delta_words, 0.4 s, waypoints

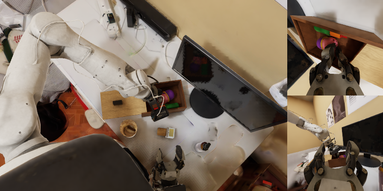R 95 826 34, -1 -55 83, 98 16 11, 70. L 59 985 263, 40 92 0, -87 38 -32, 0. Camera 1041, 0 96 27, 100 0 0

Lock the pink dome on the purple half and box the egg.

R right 0 open 2 L right 2 down 10 tipaway 0
